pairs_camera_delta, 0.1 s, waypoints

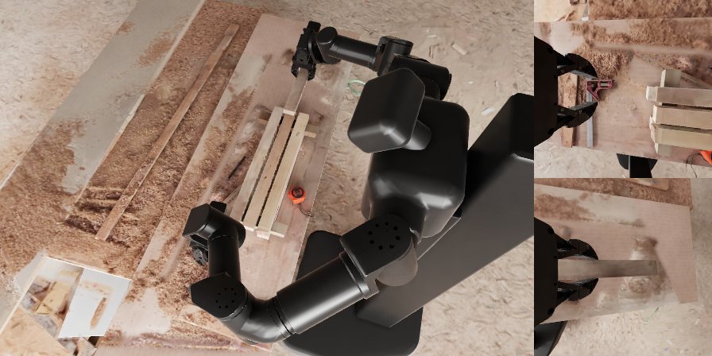R 151 -431 1639, 4 23 97, 95 30 -11, 44. L -168 272 1241, 0 51 86, 97 19 -11, 58. Camera 1329, 0 -50 -86

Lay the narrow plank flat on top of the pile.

R: position x=-15 y=+40 z=-20 rotation rx=+0.7 ry=-0.2 rz=-0.1 grip=-44 | L: position x=+1 y=+0 z=+0 grip=+1
